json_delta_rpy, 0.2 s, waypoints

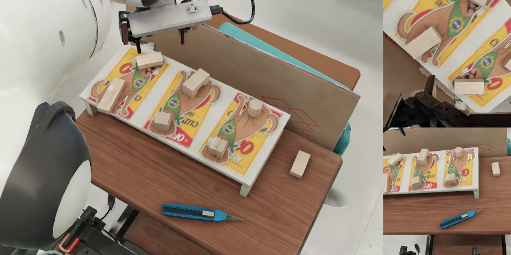R 661 162 233, 1 0 -100, -75 66 -1, 85. Camera 173 -236 962, 43 28 -86, 55 -83 0

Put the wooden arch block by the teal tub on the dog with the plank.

{"done": true}
